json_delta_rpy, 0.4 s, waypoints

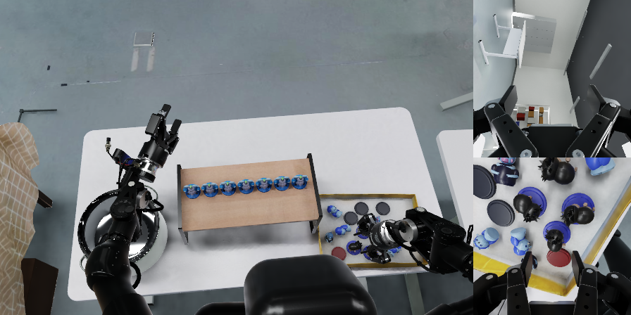R 315 -291 74, 9 25 -97, -95 -28 -16, 51. L 636 257 290, 93 -35 12, -6 17 98, 87. Camera 10 48 1278, 44 3 -90, 1 -100 -2

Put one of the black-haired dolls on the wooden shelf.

{"right": {"position": {"x": -0.1, "y": 3.4, "z": -38.3}, "rotation": {"roll": -0.1, "pitch": 0.5, "yaw": 0.1}, "grip": 0.57}}
